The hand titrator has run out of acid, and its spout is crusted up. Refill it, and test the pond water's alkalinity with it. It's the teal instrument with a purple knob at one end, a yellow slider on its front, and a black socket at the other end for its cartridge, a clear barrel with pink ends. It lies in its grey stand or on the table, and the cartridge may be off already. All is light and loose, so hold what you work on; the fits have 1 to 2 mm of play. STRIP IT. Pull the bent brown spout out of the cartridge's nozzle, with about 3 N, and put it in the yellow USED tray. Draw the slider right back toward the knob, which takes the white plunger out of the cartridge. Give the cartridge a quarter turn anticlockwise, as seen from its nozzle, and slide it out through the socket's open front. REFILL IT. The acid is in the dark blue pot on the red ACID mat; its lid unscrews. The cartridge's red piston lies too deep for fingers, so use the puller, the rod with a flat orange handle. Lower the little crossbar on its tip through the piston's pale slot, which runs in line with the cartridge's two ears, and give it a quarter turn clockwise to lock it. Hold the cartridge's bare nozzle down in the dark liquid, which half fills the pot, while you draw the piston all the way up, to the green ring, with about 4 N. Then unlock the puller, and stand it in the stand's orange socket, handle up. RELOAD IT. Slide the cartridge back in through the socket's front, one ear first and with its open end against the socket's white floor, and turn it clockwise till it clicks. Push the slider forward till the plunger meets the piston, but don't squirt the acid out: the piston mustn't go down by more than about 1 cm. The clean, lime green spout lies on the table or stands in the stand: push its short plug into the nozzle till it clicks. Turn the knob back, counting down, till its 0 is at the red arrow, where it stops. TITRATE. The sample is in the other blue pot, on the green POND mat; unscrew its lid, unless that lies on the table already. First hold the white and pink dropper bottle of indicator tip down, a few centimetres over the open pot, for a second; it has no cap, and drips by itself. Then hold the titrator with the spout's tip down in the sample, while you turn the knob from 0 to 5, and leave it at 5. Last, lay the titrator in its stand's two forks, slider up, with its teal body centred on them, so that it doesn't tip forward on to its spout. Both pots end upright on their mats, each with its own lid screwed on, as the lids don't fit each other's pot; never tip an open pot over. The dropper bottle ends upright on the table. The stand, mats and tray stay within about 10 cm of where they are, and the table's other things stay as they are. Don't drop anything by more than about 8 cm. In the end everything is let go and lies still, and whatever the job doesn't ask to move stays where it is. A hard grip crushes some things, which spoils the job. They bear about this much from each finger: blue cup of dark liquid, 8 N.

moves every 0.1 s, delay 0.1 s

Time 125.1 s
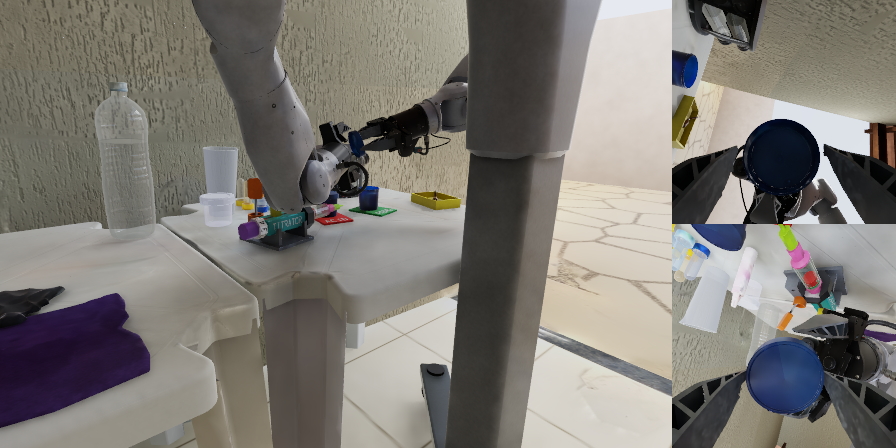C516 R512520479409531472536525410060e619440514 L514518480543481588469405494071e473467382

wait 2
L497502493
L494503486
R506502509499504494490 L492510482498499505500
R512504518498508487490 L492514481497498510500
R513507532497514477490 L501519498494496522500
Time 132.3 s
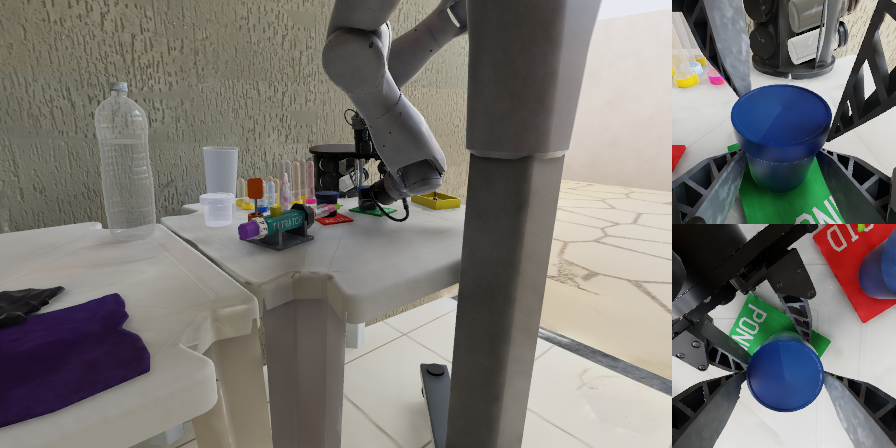C516 R523554521501600499403502522060e581441509 L523563522461547579590500544053e511476430

R500500499499503500490
hold
hold
hold
hold
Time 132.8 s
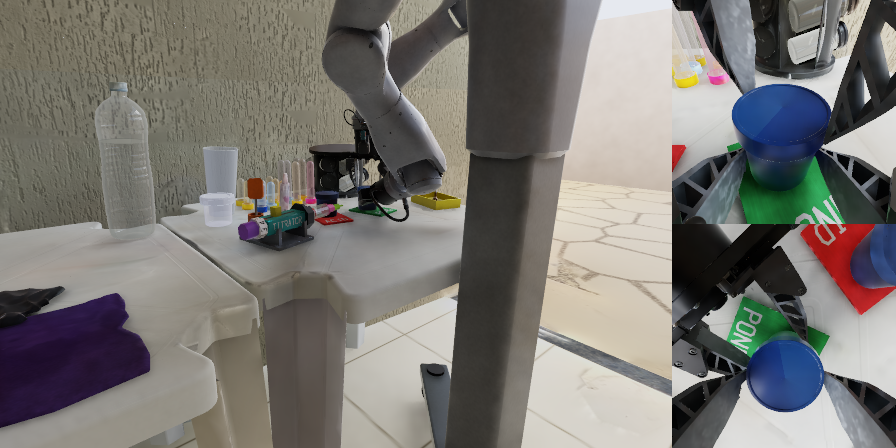C516 R523554521502600498403502524060e581441509 L523563522461547579590500544053e511476430

L500500500500500500517
L500500500500500500517
L500500500500500500510
hold
hold
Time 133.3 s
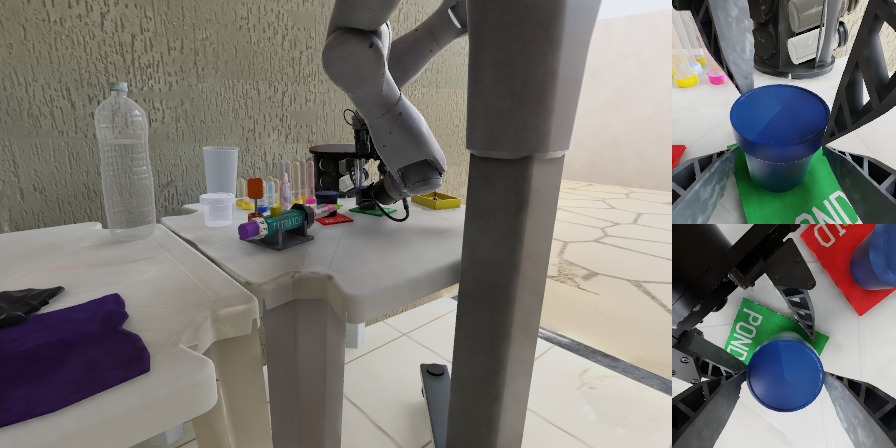C516 R523554521501600498403502524060e581441509 L523563522461547579590500544069e511476430

hold
R500500500500500500517
R500500500500500500517
R500500500500500500512
hold
hold
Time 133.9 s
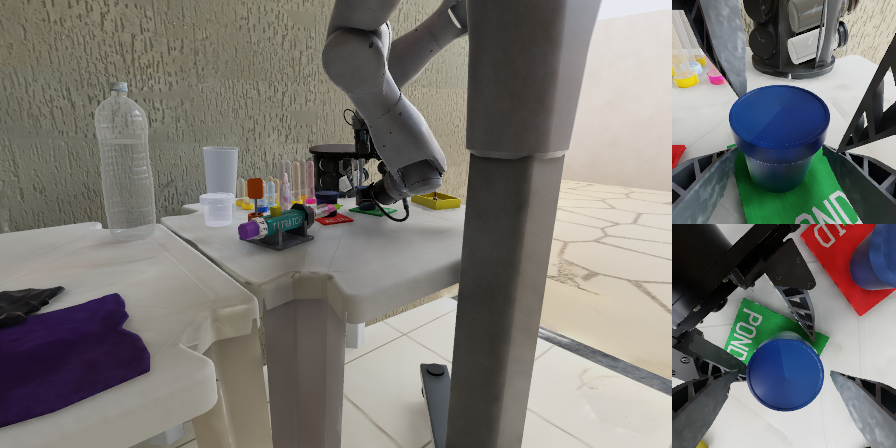C516 R523554521501600498403502524075e582440509 L523563522461547579590500544069e510476430

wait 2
R500493500 L503497495
R500485500 L506494490
R500471503 L508490483
R501461504 L508486479
R509456510 L509479475
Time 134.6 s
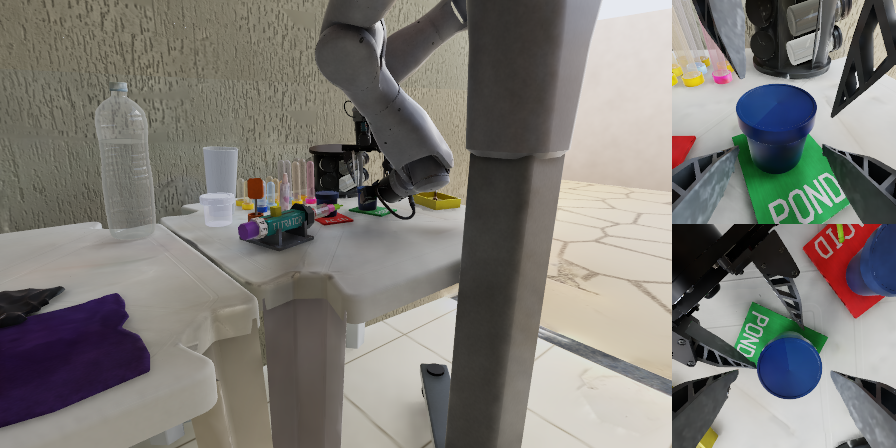C516 R525542520502600497403503523075e587433512 L528559514461547579590500544069e505472431

R517454514 L509471473
R527457519 L505463475
R531460521 L502457479
R529471519 L498462486e476482496
R523478516 L498469490e481488493
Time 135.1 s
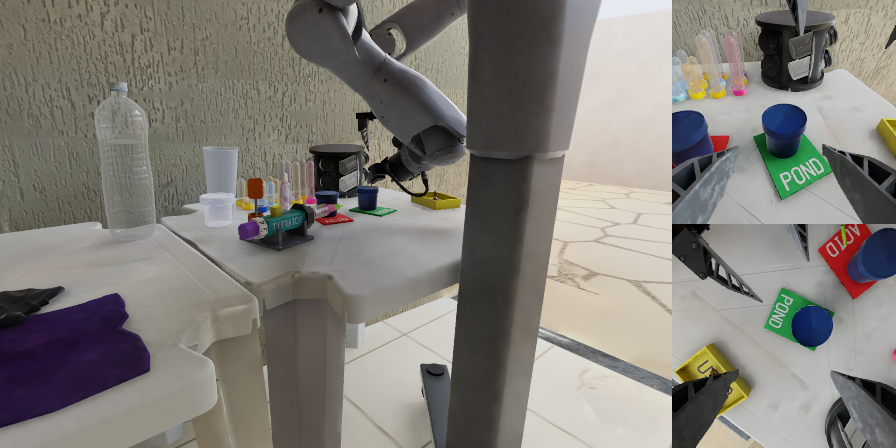C516 R536525527502600497403502524075e598423515 L530542504461547579590500544069e496465431

R514489509 L497484494
R505496505 L498494500
L498499501
L498499501
L498499500
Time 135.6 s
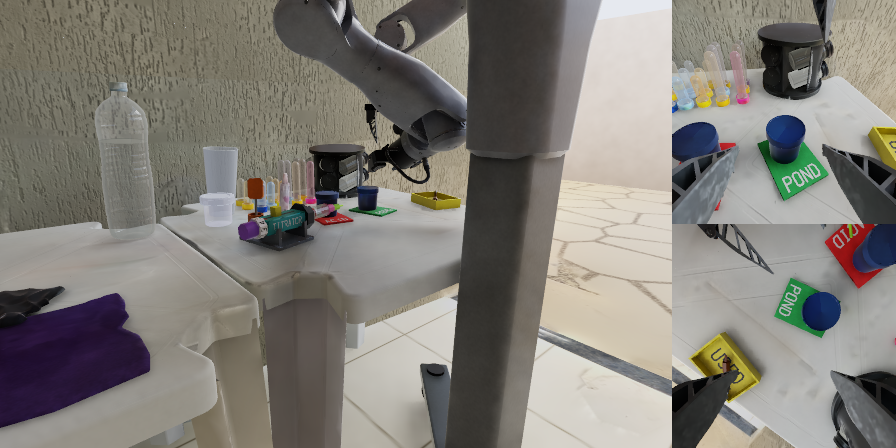C516 R539523529501600497403502524075e603420515 L530538503461548579590500544069e493463430

L498499500
hold
hold
hold
hold
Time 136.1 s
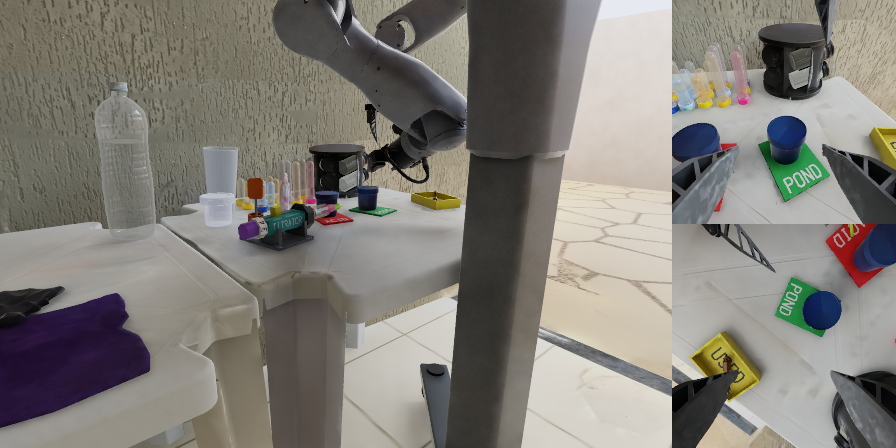C516 R539523529502600498403502524075e603420515 L529538503461547579590500544069e493463430

hold
hold
hold
hold
hold
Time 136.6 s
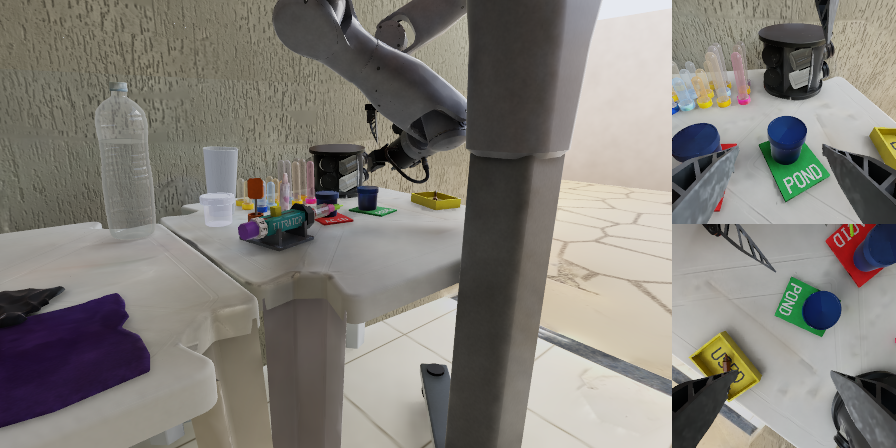C516 R539522529501600498403502524075e603420515 L529538503461547579590500544069e493463430

done
